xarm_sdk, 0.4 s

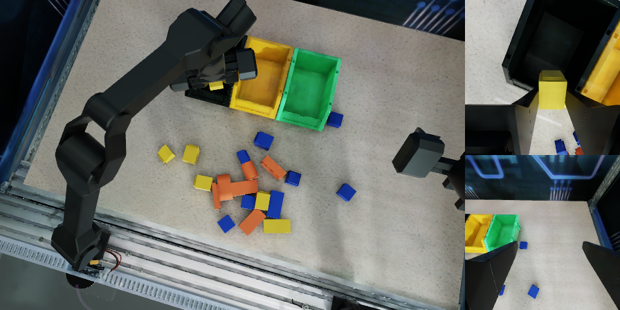R 352 -302 289, 75 3 -66, 2 -100 -2, 86. L 444 122 100, 20 5 -98, 41 -91 4, 28. Camera 150 0 750, 19 5 -98, 26 -97 0
right.set_servo_cartesian([351.8, -301.7, 288.6, -178.4, -48.7, 0.1])
right.set_gripper_position(850)
left.set_servo_cartesian([444.0, 122.2, 99.5, 177.8, -11.5, 24.4])
left.set_gripper_position(278)

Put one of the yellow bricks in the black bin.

right.set_servo_cartesian([351.6, -301.8, 288.7, -178.4, -48.8, 0.1])
left.set_servo_cartesian([516.7, 141.2, 57.9, 168.9, -18.2, 52.9])
left.set_gripper_position(209)
